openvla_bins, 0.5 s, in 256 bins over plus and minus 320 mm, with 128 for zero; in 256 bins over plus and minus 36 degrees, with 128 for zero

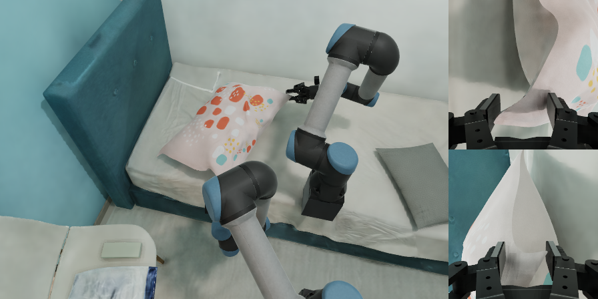R 358 -298 1637, -93 4 36, 30 62 72, 39. L 10 152 1346, 7 -51 86, 3 -86 -52, 46. Camera 1679, 0 -61 -80

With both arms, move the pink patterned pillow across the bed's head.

120 122 133 127 124 123 5 127 124 130 128 124 123 27
